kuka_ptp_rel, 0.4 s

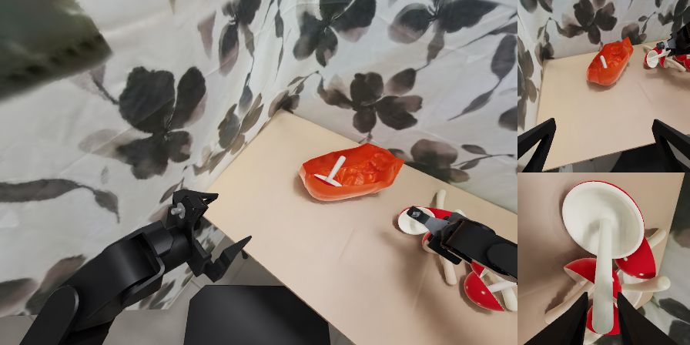R joints 6 58 34 -92 -8 3 55, 386 -470 98, 32 -42 -85, 67 -53 52, 29. L joints -22 -21 -12 128 21 -28 -38, 355 71 288, 58 -70 -42, -77 -64 0, 99. Torso joints 0. Base. Camera 219 24 688, 50 -1 -86, 1 -100 2

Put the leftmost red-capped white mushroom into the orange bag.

R: PTP_REL {A1 -0.87, A2 -0.81, A3 0.00, A4 1.04, A5 -0.03, A6 0.34, A7 -0.39}
R: GRIP(3.1)
